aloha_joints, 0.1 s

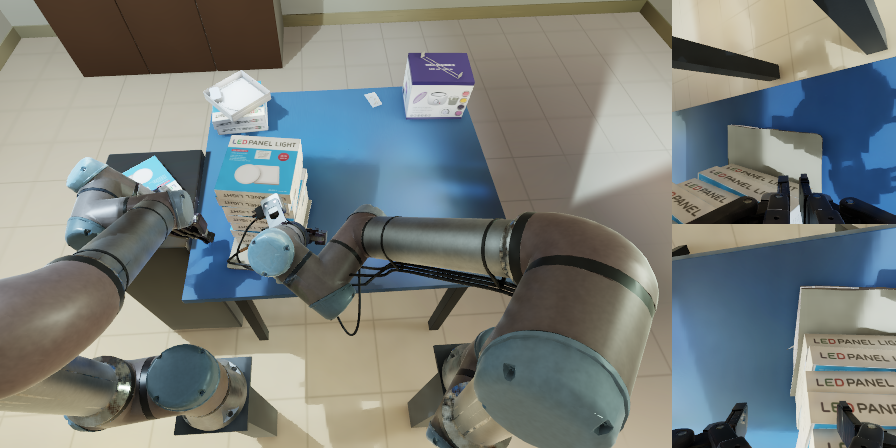R joints 141 -85 125 -151 -122 54, 329 88 172, 61 -10 -78, 15 99 -1, 74. L joints 97 -94 132 -121 -124 18, 354 327 126, -3 -57 -82, 13 81 -57, 11. Camera -161 21 974, 53 -2 -85, -6 -100 -1
[1.685, -1.640, 2.298, -2.109, -2.168, 0.307, 0.12, 2.464, -1.488, 2.181, -2.639, -2.132, 0.937, 0.84]

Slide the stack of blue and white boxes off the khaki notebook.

[1.691, -1.595, 2.306, -2.129, -2.189, 0.328, 0.06, 2.501, -1.422, 2.144, -2.650, -2.154, 0.981, 0.81]
